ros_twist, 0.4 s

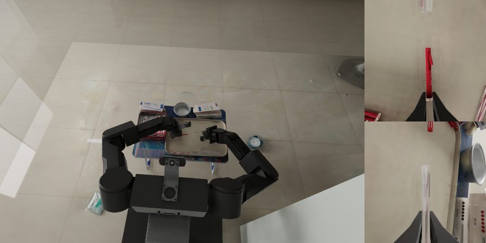R 485 -153 47, 47 61 -64, 70 18 69, 8. L 450 2 57, 8 -33 -94, -97 -24 0, 7. Camera -180 -43 1248, 52 2 -85, 7 -100 1

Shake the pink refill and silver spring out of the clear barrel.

right_twist: {linear: {x: -0.001, y: -0.001, z: -0.001}, angular: {x: -0.01, y: 0.00, z: -0.01}}
right_gripper: {position: 0.002}
left_twist: {linear: {x: 0.000, y: 0.000, z: 0.000}, angular: {x: 0.00, y: 0.00, z: 0.00}}
left_gripper: {position: 0.002}
